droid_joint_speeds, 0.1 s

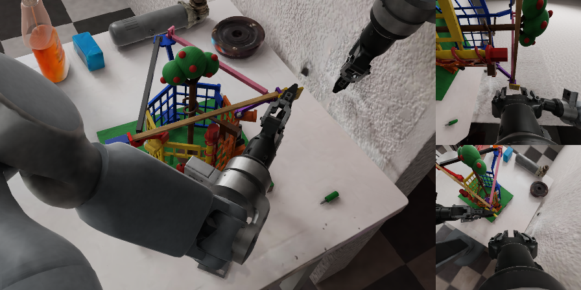R joints 82 72 -147 105 119 -27 -20, 483 -277 259, 21 6 -98, 63 -77 9, 19. L joints -24 -80 114 -104 149 -29 64, 490 -183 252, 65 -76 -1, 1 0 100, 50. Camera 66 184 845, 51 -28 -81, -38 -92 8

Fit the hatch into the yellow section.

[0.00, 0.00, 0.00, 0.00, 0.00, 0.00, 0.00, 0.81, -0.01, 0.00, 0.01, 0.00, 0.00, 0.01, 0.00, 0.51]
